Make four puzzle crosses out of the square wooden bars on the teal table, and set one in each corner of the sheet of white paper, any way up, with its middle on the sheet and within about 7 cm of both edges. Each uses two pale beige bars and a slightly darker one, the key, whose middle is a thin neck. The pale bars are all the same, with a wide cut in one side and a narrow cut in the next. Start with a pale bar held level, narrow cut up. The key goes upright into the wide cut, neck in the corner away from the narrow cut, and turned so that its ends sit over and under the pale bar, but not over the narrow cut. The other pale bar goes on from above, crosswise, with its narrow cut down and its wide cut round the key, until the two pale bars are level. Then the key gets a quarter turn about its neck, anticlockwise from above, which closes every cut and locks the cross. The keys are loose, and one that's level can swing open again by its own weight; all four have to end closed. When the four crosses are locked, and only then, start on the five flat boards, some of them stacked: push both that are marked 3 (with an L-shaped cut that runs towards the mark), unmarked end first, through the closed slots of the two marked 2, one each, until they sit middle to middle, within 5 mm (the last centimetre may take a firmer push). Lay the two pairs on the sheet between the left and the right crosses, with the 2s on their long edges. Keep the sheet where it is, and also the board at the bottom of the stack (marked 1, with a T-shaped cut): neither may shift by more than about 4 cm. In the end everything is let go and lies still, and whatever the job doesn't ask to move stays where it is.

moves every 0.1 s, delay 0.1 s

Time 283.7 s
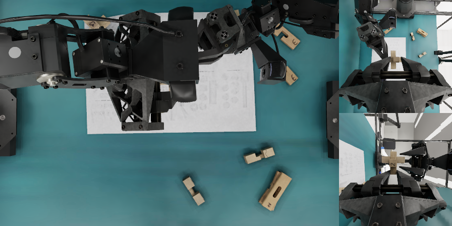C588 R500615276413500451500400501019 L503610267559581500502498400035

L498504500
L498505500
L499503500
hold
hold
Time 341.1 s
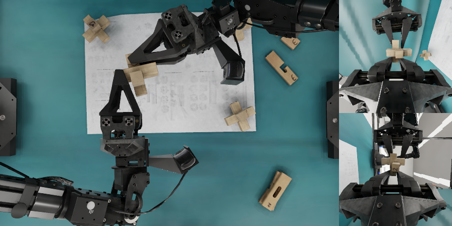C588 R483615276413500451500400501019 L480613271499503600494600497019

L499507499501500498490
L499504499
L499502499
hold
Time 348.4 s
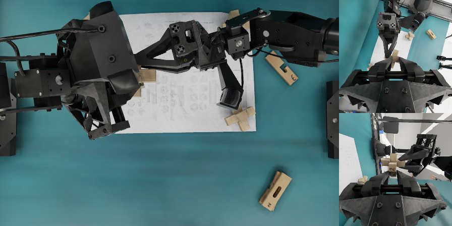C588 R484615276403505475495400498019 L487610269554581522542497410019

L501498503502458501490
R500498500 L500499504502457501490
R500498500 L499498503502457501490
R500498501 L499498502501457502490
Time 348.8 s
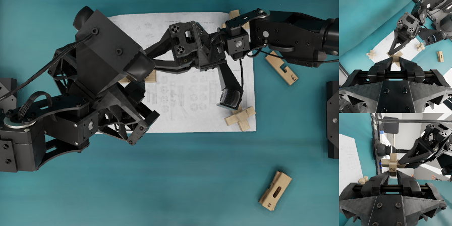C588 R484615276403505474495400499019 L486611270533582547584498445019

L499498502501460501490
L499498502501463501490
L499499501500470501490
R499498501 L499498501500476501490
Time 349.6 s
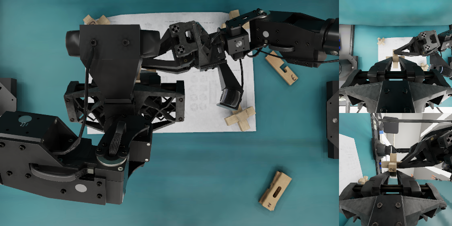C588 R484615276403505475495400499019 L486611271500581558600500500019

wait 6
L500499501
L499500501
R500500500500500500517
R500500500500500500517
R500500500500500500513
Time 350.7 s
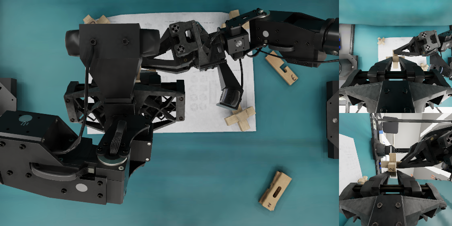C588 R484613276403503475497400499033 L486611270500582557600499500019

R502504498 L498499503
R502505497 L498499503
R502504498 L498499503
R502504498 L498499502
R523503502500501498500 L499498502
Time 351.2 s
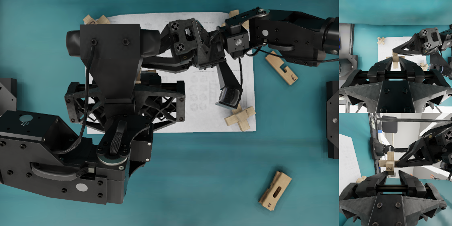C588 R484614276403504475497400499034 L486611271500582557600500500019

R544501507 L499498501
R555498488493509492500 L496505489500497499490
R557499465487516485500 L491512478500495499490
R561513445482518478514 L480528472500490500490
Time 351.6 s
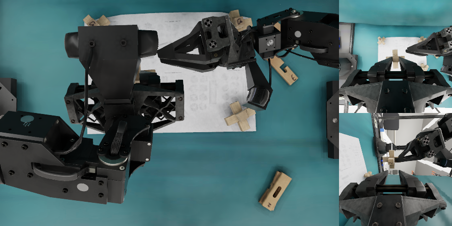C588 R498613276402508483491400504034 L485612270499582558600499503019

R566530441480516474514 L471539471499486501490
R567549451479515469508 L464545475499483501490
R565560457479513466500 L462546480499482500490
R562566456480510463500 L461548481499482500490
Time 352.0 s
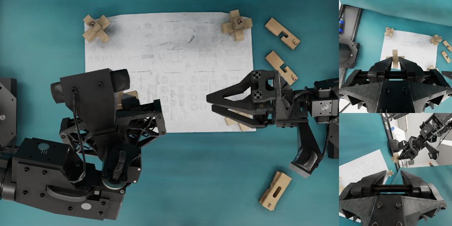C588 R522624255408538497463414535048 L473628261486581557597499525019

R561568454480508460500 L462549481499483500490
R561565449483504457500 L464551481498484501490
R562561446486502455500 L466553482498485501490
R566552442489499454500 L476551487499489502490
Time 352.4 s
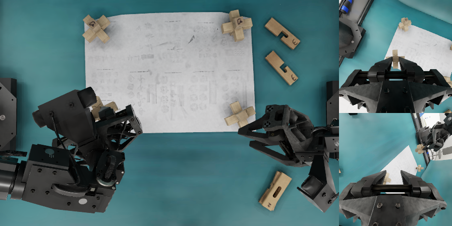C588 R542644237435575489434450556048 L461645255476582552590498545019

R569543441492497454500 L485547492499494503490
R565529448495496460500 L492533496499498503490
R561520455497495464500 L494522497
R538511473499496478500 L496514498
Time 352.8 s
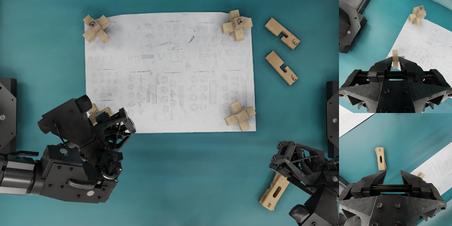C588 R564655219477595479418493557048 L458656254473582550588499548019

R518506488500497489500 L496512498
R505503496501499496500 L496510498
R502503498501499497500 L496509498
R501503499 L496507498
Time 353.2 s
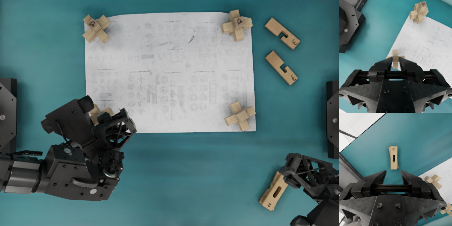C588 R568656216485596477417500556048 L458658254473582550587499548019

R501504499501498498500 L496506498
R500503499 L496505498
L496504498
L495504499
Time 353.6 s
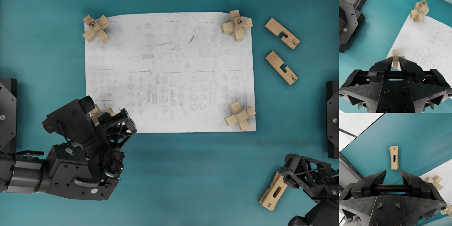C588 R568657216487597478417501555048 L458659254473582550587499548019

L495504499
L496503499
L498501499
L499501499
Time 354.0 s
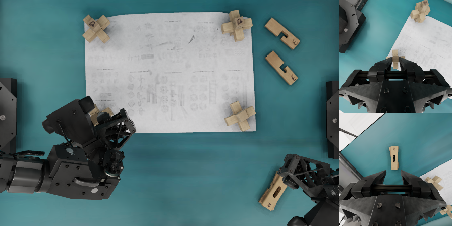C588 R568657216487597478417501555048 L457660254472582550587500549019

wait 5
L499501500500500500516
L500501499500500500516
L500500499500500500513
L502498500
L501498501
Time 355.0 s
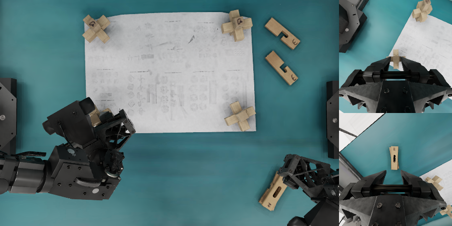C588 R568657216487597478417501555048 L457660253471582550587501549033

L501498501
L502498501
L506479494
L510460486
L506466470486489499500
L500482459471479500500
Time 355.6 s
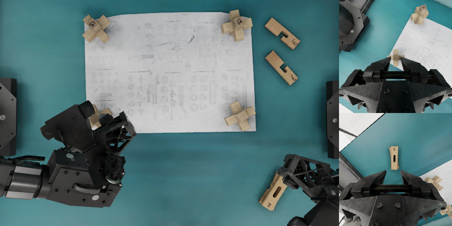C588 R568657216487597478417501555048 L457654250469582549586502551033

L502493455462471499524
L508494456459467498524
L520488456459466494514
L529482456460466492500
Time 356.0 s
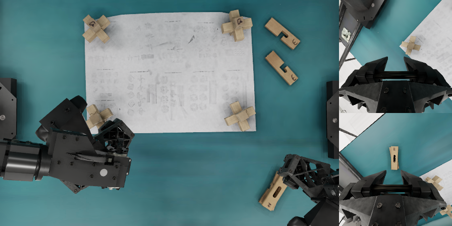C588 R568657216487597478417501555048 L457652235458591499565530570055

L540474463461465491500
L547469469461463490500
L555463481463462490500
L559460490464461490500
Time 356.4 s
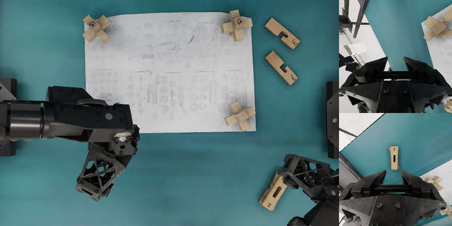C588 R568657216487597478417501555048 L471644222480577439534564569056

L562458505465460491500
L564458517466459491500
L564461535467458492500
L564463547467457493500
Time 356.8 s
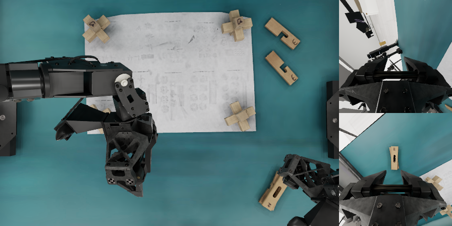C588 R568657216487597478417501555048 L492630225522546414512586550056

L558467562469457494500
L553470572471457494500
L543475579473459495500
L536479582475461495500
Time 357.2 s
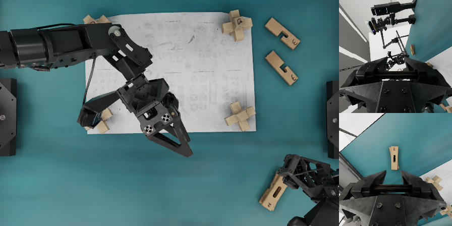C588 R568657216487597478417501555048 L509621243560519422501597524056

L525484572480468496500
L517489561484474497500
L509493537491485498500
L504496519495492499500
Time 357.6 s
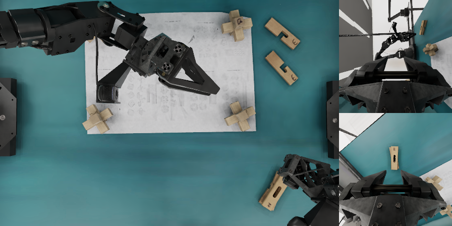C588 R568657216487597478417501555048 L518616266584502446499600502056

L502498509498497499500
L501498506
L501498505
L501498506
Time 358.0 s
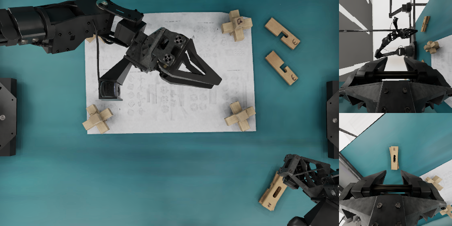C588 R568657216487597478417501555048 L519616267585501447499600501056

L501498505
L501498504
L501498502
hold
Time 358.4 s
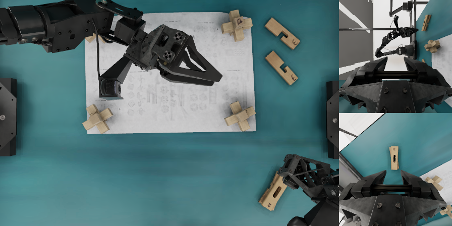C588 R568657216487597478417501555048 L519616268586501448499600500056

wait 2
R499509499501501500500
R496517498
R498522498
R501524500
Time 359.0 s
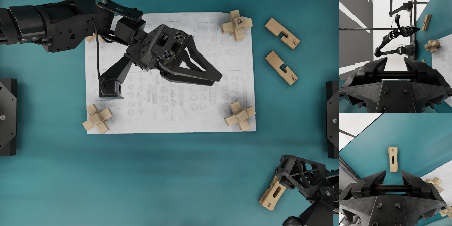C588 R567660215486597478417501556048 L519616268586501448499600500056

R503522501
R504520501
R505515501
R505512502
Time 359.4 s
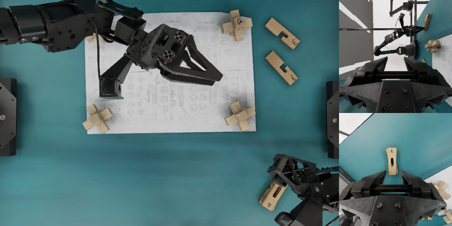C588 R566667215486597478417500556048 L519615268586500448500600500056

R505508502
R506506502
R505504502
R506504502
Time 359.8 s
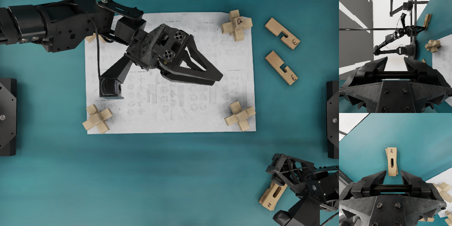C588 R566668215486597478417500556048 L519615268586500448500600500056

R505503502
R505503502
R503502501
R503502501
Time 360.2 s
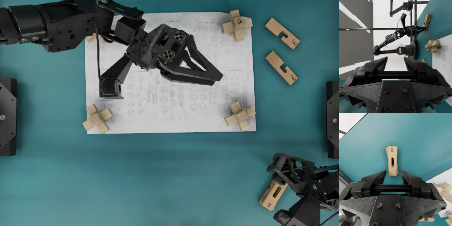C588 R567668215486597478417501556048 L519615268586500448500600500056

hold
hold
hold
hold
